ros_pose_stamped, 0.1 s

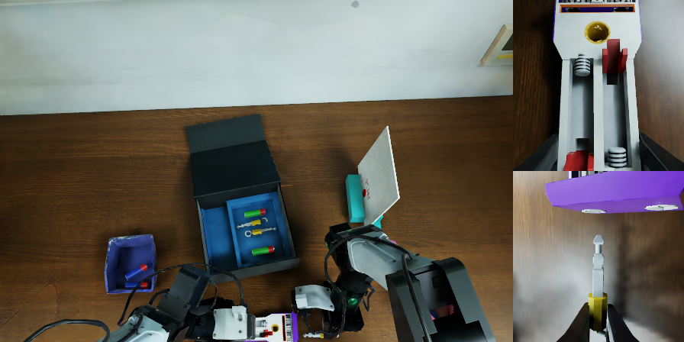R 173 -145 20, -49 26 -83, 86 -1 -51, 10. L 185 40 20, -2 -63 -77, -100 1 1, 44. Camera 60 -7 941, 47 0 -88, -3 -100 -1
right_pose: {position: {x: 0.1727, y: -0.1450, z: 0.0198}, orientation: {x: -0.704, y: -0.649, z: 0.095, w: 0.273}}
right_gripper: {position: 0.0104}
left_pose: {position: {x: 0.1849, y: 0.0397, z: 0.0196}, orientation: {x: 0.663, y: -0.669, z: 0.233, w: 0.243}}
left_gripper: {position: 0.0438}

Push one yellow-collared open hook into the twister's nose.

right_pose: {position: {x: 0.1726, y: -0.1397, z: 0.0217}, orientation: {x: -0.704, y: -0.649, z: 0.097, w: 0.269}}
right_gripper: {position: 0.0000}
left_pose: {position: {x: 0.1847, y: 0.0395, z: 0.0194}, orientation: {x: 0.663, y: -0.669, z: 0.233, w: 0.243}}
left_gripper: {position: 0.0298}
